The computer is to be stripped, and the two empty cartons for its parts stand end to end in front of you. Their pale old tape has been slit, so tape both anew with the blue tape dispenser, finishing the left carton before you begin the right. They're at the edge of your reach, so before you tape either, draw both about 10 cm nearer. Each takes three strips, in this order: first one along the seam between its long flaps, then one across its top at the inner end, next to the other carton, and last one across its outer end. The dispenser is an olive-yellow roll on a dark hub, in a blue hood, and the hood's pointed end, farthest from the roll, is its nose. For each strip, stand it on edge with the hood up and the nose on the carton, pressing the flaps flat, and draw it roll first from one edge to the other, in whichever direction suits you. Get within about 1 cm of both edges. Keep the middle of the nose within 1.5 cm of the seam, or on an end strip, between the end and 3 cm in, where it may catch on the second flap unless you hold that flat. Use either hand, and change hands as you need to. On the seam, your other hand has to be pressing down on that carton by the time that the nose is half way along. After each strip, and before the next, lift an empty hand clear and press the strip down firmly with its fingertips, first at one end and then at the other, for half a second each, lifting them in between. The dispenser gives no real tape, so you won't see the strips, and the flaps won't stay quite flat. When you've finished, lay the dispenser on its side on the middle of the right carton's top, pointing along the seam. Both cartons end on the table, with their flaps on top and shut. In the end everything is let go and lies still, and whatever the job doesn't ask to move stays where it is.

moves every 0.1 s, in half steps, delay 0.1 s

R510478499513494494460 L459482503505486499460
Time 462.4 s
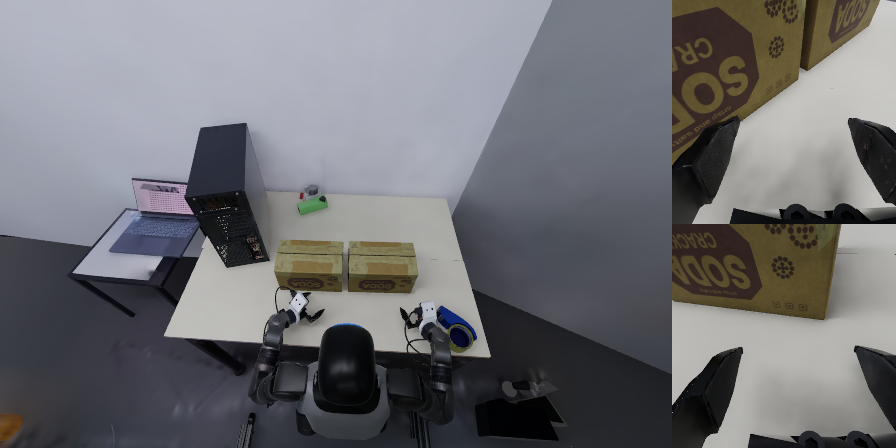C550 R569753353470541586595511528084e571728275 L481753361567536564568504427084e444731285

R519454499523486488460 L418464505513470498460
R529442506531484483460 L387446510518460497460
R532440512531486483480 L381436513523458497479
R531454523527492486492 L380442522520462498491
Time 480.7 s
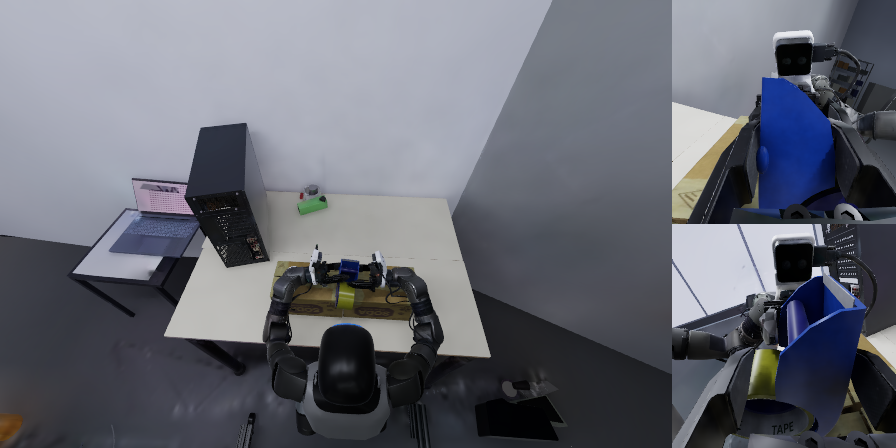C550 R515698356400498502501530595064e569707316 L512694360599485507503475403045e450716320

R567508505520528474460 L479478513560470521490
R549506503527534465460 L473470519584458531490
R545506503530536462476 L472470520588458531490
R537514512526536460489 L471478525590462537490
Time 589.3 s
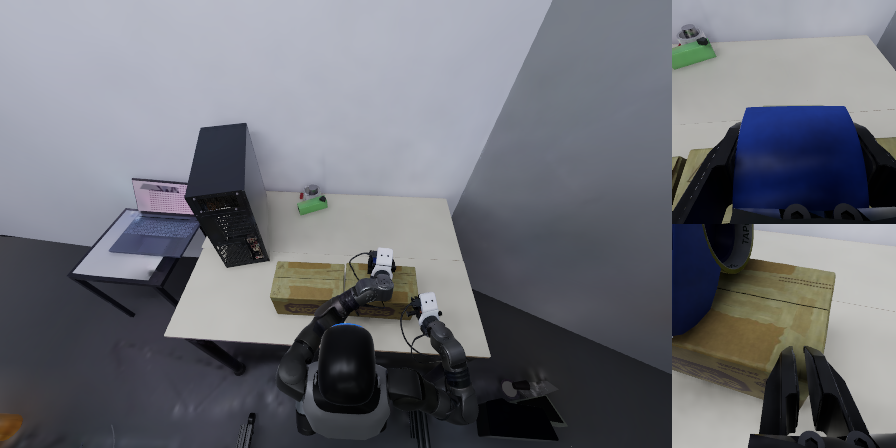C550 R564725348479543588597498525005e581716274 L539709385507542590599505490058e493699327

R506550474476502497500
R508550475476502497500
R508550475478502498500
R508550475478502498500
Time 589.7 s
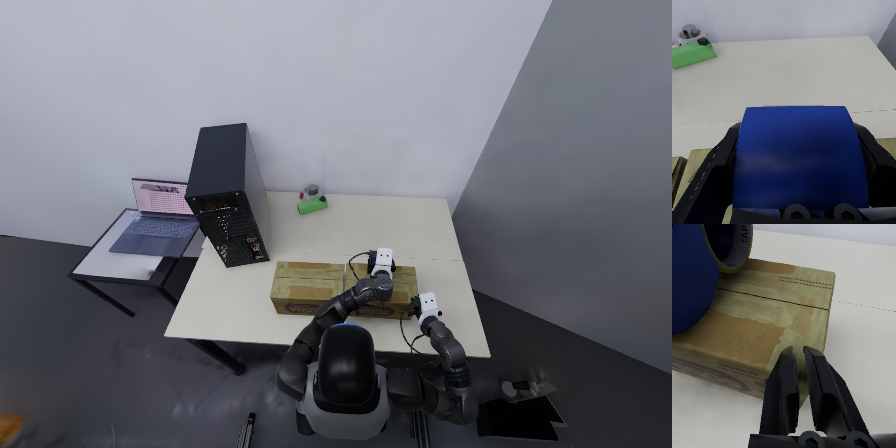C550 R564725348479543588597498524005e582714276 L539709385507542590599505490058e493698327

R506516490478500498500 L503460499
R506484506476500497500 L502420501
R506462501477502500500 L516436489508526514490
R505436496489504503500 L527484479516550528490
R540444472506500501500e509474473 L538506471527568537490
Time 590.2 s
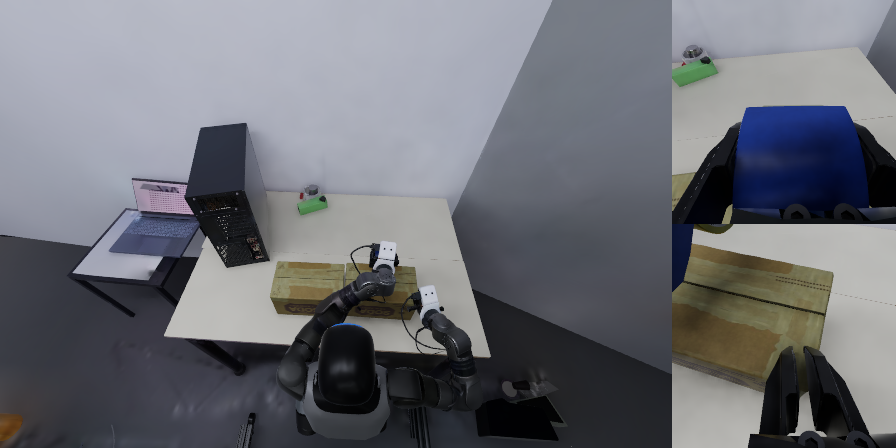C550 R565719349480553582597498524005e584710279 L541699384515537591597512479058e492693328

R576460457521496501500e494508431 L549504464532576540490
R613468450534500494500 L550504462534576541490
R618454453540498487500 L545508466533574543490
R582458472530498485500 L545508466533572543490
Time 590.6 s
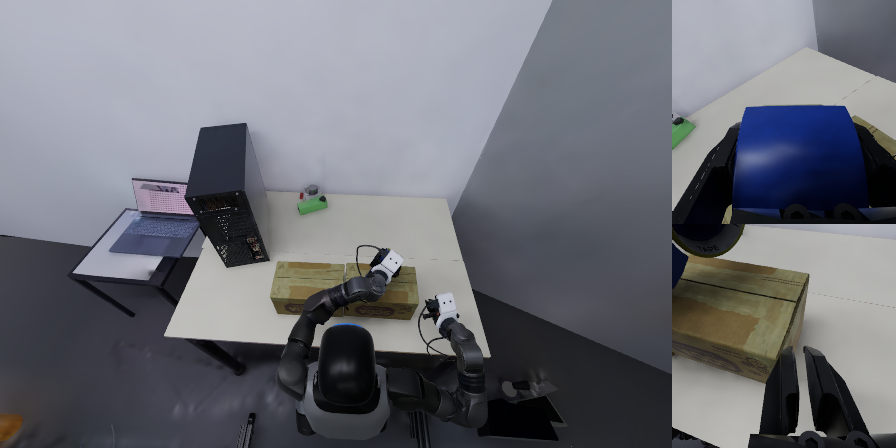C550 R578716341476542587596499527005e583710271 L549701378549529582572540443058e484693332

R544472489516500489500 L544504468535572539490
R513484498506500494500 L542504469535570539490
R508494498 L537504473537566540490
R509496496 L529512482544548544490
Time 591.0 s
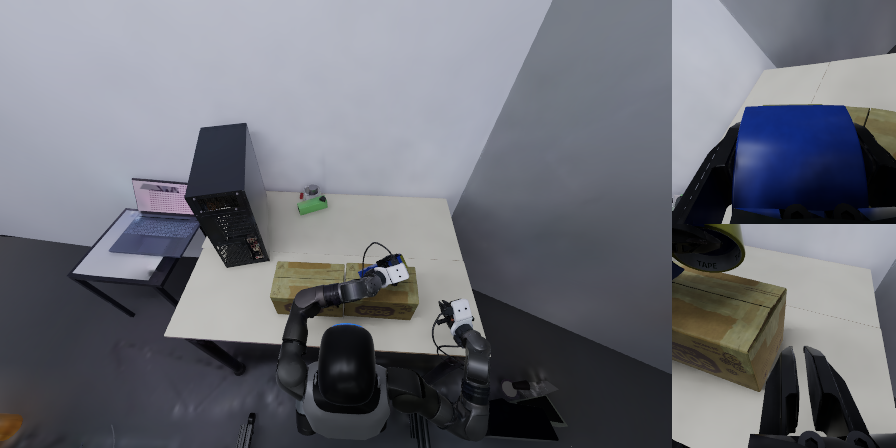C550 R583713340477537590596493528005e582710266 L556703372574530560530565430058e479687333

R509498496 L519518495552532547490
R506498497 L506528510562510548490
L498532515568498549490
L494536518549492531490
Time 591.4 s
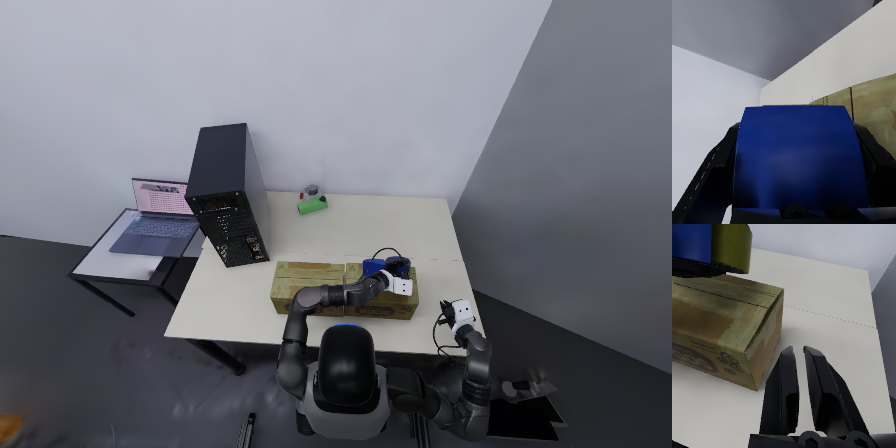C550 R584712340478537590596492527005e582710266 L558708370574534559496589454058e480684332

L492534518525492512490e511526502
L491524520507494500490e501532503
L495514516505494496490
L497498512505496496490
